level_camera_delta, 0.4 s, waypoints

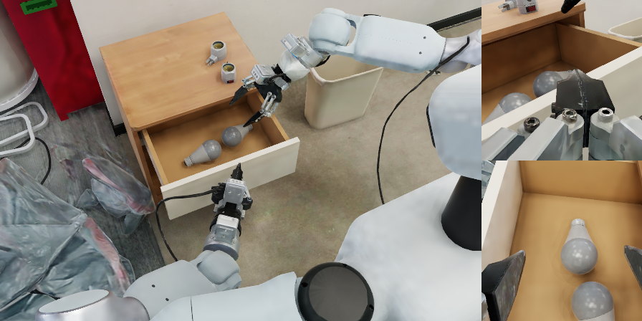R 0 907 766, -71 65 -29, -48 -13 87, 72. L 1 937 629, 15 12 98, 98 12 -17, 0. Camera 1393, 0 82 57, 100 -1 0

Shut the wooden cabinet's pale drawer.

R490484520500500500501 L512553486503486499500
